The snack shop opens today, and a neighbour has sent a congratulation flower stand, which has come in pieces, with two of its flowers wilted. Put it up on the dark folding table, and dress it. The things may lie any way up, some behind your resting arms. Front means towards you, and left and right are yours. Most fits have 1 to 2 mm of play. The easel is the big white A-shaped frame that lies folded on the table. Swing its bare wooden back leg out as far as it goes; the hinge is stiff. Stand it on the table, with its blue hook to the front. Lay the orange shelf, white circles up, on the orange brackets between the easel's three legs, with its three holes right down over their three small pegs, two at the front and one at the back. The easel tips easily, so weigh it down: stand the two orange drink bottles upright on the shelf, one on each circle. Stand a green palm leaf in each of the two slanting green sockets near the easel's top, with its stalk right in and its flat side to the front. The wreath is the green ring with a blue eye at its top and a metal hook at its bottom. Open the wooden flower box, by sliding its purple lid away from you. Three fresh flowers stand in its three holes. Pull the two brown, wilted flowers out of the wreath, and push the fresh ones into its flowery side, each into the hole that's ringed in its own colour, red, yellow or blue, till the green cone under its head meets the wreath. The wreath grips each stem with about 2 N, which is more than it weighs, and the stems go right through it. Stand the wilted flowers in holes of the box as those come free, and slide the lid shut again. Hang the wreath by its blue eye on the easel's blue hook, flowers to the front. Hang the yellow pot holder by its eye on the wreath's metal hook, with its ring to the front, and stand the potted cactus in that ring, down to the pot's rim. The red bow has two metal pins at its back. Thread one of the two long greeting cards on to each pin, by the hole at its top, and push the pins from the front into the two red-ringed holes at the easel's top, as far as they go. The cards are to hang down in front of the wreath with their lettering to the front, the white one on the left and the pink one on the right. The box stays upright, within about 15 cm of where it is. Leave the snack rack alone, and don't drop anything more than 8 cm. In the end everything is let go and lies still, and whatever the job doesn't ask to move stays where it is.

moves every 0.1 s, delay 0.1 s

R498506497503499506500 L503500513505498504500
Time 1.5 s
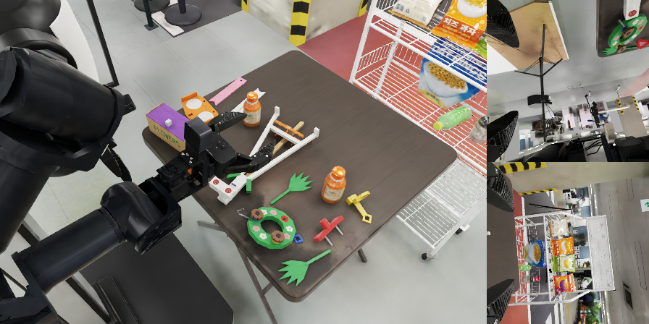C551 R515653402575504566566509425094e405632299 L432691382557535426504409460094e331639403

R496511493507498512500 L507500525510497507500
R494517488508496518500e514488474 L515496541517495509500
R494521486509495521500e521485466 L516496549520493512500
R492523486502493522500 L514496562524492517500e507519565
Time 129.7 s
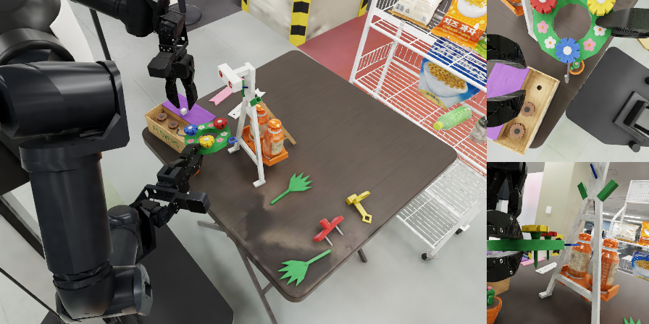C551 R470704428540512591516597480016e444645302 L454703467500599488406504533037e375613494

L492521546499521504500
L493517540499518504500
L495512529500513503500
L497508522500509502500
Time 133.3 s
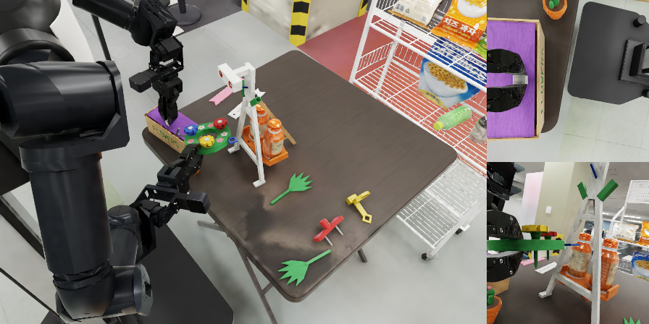C551 R470704428540513591516597480016e444645302 L438726472489599488424500565014e378616492

L497500497
hold
hold
hold
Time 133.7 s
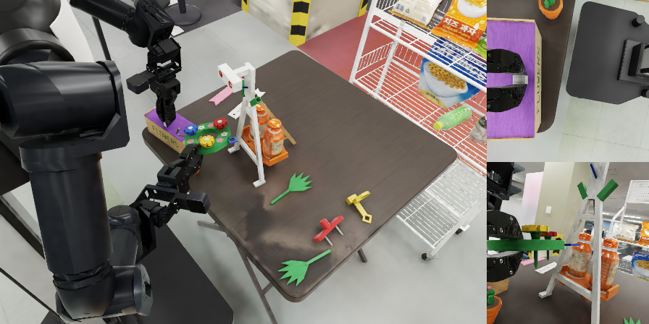C551 R470704428540513591516597480016e444645302 L437726471489599488424500565014e376616492

hold
L500500499500500500533
L500500499500500500533
L500499500500500500529
L501499501500500500515
R503496499501496493490 L502491501500500500505
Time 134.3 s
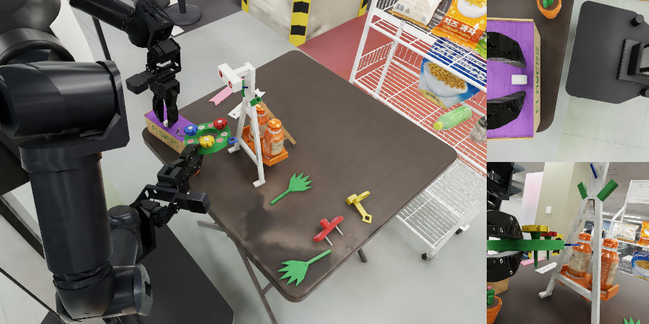C551 R470704428540513591516597480016e444645302 L436726471489599488424500565042e376616492

R505492498502492487490 L504483502
R510489497503489481490 L506478504
R510486497503486477490 L506478504
R511487497503485476490 L505482503
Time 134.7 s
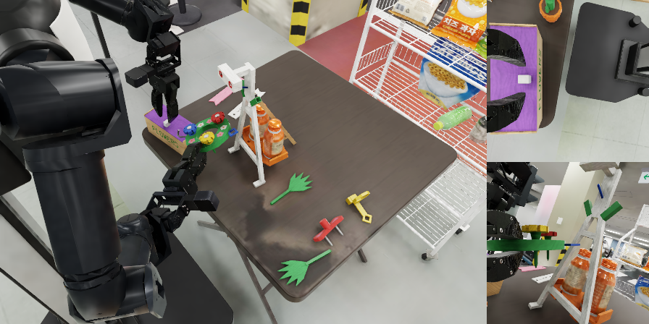C551 R472700427529502596538591487016e450645302 L436719472488599488424499565045e375614494

R512487497503485476490 L504486502
R511487497504485476490 L503492502
R512487496504486476490 L503497502
R513487496503486476490 L502499501
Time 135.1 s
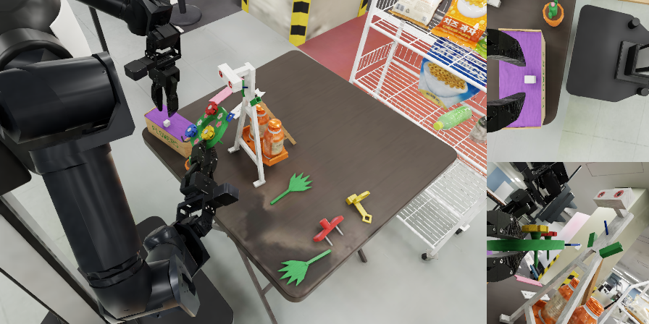C551 R475694426506490599569573503016e461643303 L437715472488599488424499565045e374612495

R513486496503486475490
R514485496504486475490
R514485497504485476490
R515486497504485476490
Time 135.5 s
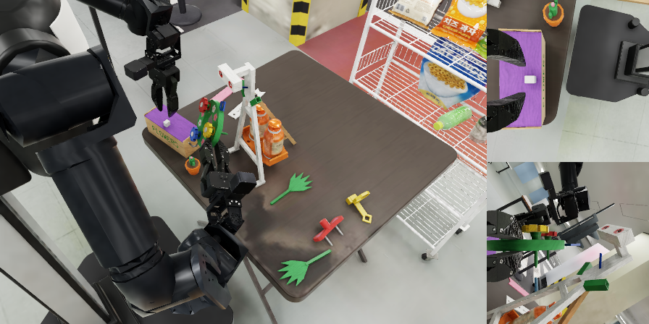C551 R479689424480488597587544524016e471640305 L437715472488599488424499566045e374612495

R515485497504486475490e519495510
R514486497504487477490e516495510
R516486498504488479490
R522488505503491484490
